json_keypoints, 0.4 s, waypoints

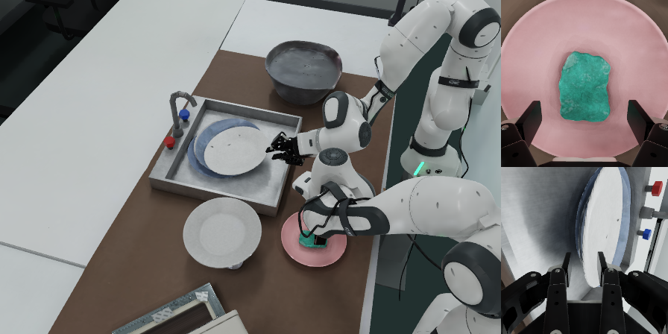R 508 -124 110, 78 -10 -61, 62 -3 79, 33. L 311 98 63, 0 0 -100, 29 -96 0, 82. Camera 301 799 1192, 19 -60 -77, -96 -29 0
{"right": {"points": [414.2, -111.5, 183.5, 491.8, -122.8, 88.9, 524.2, -124.6, 130.4]}, "left": {"points": [311.3, 97.8, 182.7, 326.4, 49.1, 62.7, 296.5, 146.7, 62.7]}}

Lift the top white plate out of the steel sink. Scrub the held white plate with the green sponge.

{"right": {"points": [438.8, -116.9, 155.2, 523.2, -128.3, 67.4, 550.1, -129.5, 106.1]}, "left": {"points": [311.7, 99.0, 132.3, 324.5, 49.8, 12.3, 297.4, 147.7, 12.2]}}
